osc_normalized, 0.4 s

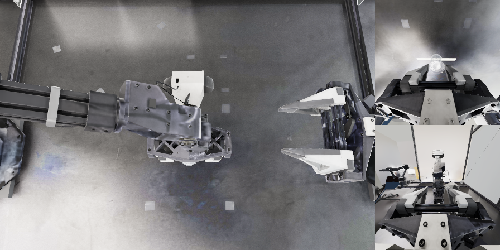R 0 -151 236, 0 98 18, 100 0 0, 59. L 3 -1 48, 0 -1 -100, 0 -100 1, 47. Camera -124 -7 691, 28 2 -96, 1 -100 -1

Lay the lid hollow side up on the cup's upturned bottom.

[0.000, 0.000, 0.000, 0.000, 0.000, 0.000, -1.00, 0.000, 0.000, -0.003, 0.000, 0.000, 0.000, -0.24]
